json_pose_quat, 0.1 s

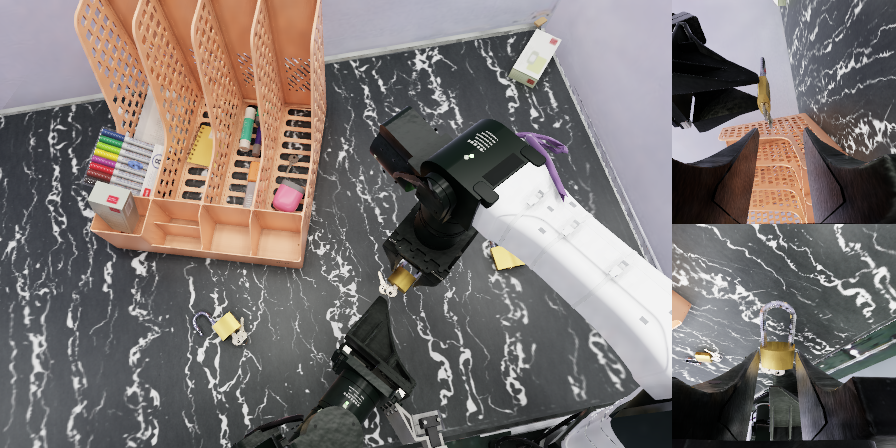R 279 -128 153, 0 -2 -100, -79 -62 1, 30. L 230 -77 134, 61 -76 -21, -14 17 -98, 37. Camera 146 -3 753, 34 -6 -94, -20 -98 -1
{"right": {"position": [0.279, -0.128, 0.153], "rotation": [0.009, 0.899, -0.438, 0.004], "gripper": 0.030}, "left": {"position": [0.230, -0.077, 0.134], "rotation": [0.209, -0.260, 0.734, -0.591], "gripper": 0.037}}

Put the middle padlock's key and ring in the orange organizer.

{"right": {"rotation": [0.009, 0.899, -0.439, 0.004], "gripper": 0.000}, "left": {"position": [0.230, -0.074, 0.146], "rotation": [0.221, -0.250, 0.713, -0.617], "gripper": 0.038}}
